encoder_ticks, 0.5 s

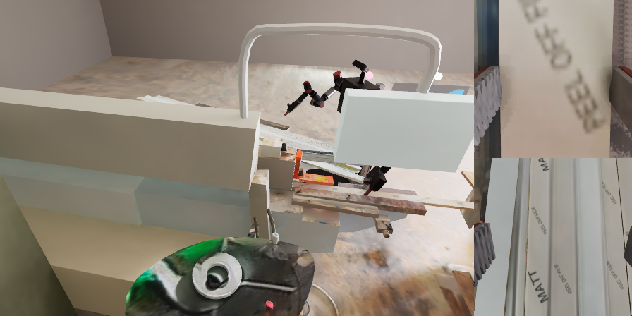R joints 159 -119 -94 -63 -42 114 47, 526 -186 340, 41 -38 -83, -69 -72 -1, 70. L joints -102 -28 60 -62 -62 98 57, 338 835 254, 34 -13 -93, -35 -94 0, 58. Camera 1347 2086 1412, -13 -83 -55, -99 16 0
3854,699,973,1337,1569,3340,2584,70,889,1728,2732,1341,1342,3158,2697,58

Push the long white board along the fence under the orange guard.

3854,699,973,1337,1569,3340,2584,70,872,1724,2745,1346,1342,3152,2695,17
